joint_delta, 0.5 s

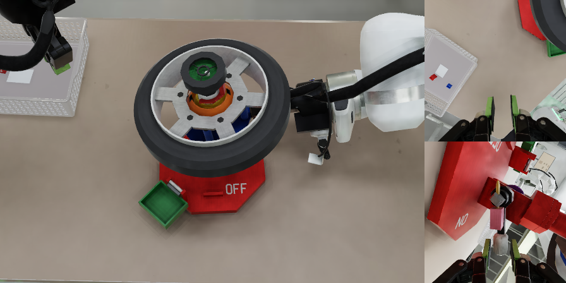R joints 128 -48 -106 -132 64 146 105, 462 -37 83, -6 97 -24, -44 19 88, 28. L joints -49 -20 23 -119 9 100 24, 428 235 286, 1 0 -100, -78 -62 0, 23. Camera -13 -8 861, 47 2 -88, 2 -100 -1

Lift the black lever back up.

R483497518488498506434501 L500500500500500500500501
